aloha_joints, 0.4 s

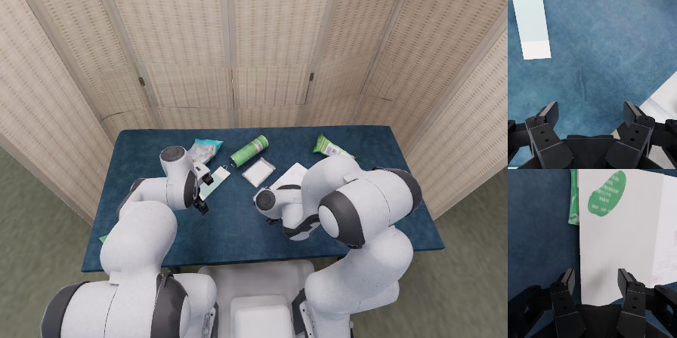R joints 4 5 18 -156 -71 155 -1, 368 -122 54, 29 -28 -92, 64 -65 40, 51. L joints 1 -30 -4 -162 -7 132 2, 340 223 202, 0 -5 -100, -71 -70 4, 75. Camera -150 39 1165, 56 -4 -83, -4 -100 2
[0.016, -0.522, -0.077, -2.832, -0.115, 2.307, 0.035, 0.89, 0.061, 0.087, 0.320, -2.728, -1.233, 2.708, -0.020, 0.60]

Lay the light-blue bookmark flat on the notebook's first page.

[0.123, -0.615, 0.009, -2.856, -0.004, 2.241, 0.156, 1.00, 0.091, 0.110, 0.350, -2.699, -1.191, 2.656, -0.001, 0.60]
